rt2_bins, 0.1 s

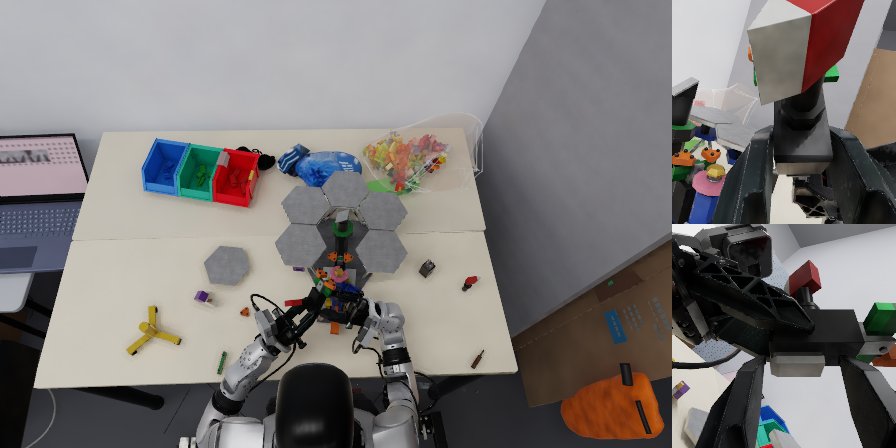R 262 -12 222, 6 90 44, 53 -40 74, 42. L 257 12 233, 60 -72 34, -80 -52 31, 26. Camera -16 -21 1102, 47 -2 -88, -1 -100 1

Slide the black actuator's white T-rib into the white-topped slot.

0 128 128 128 128 129 128 255 128 128 128 128 128 128 255
